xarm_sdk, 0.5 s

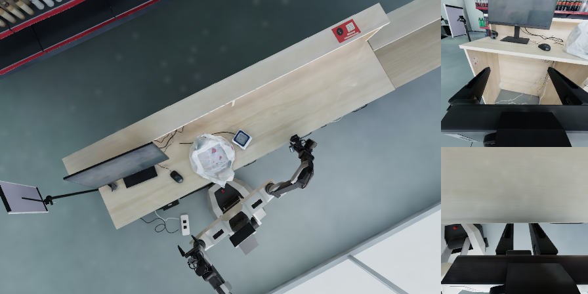R 198 -663 -45, 53 -20 -83, -17 -98 13, 24. L 119 339 61, 100 0 6, -1 -100 6, 106. Camera 374 -134 1548, 7 -6 -100, -61 -79 0
right.set_servo_cartesian([198.3, -662.9, -44.7, 171.1, -33.4, -5.0])
right.set_gripper_position(192)
left.set_servo_cartesian([119.5, 339.2, 60.7, 47.5, -84.9, 132.3])
left.set_gripper_position(850)

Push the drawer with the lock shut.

right.set_servo_cartesian([188.2, -630.2, -34.8, 164.9, -32.9, 2.2])
right.set_gripper_position(191)
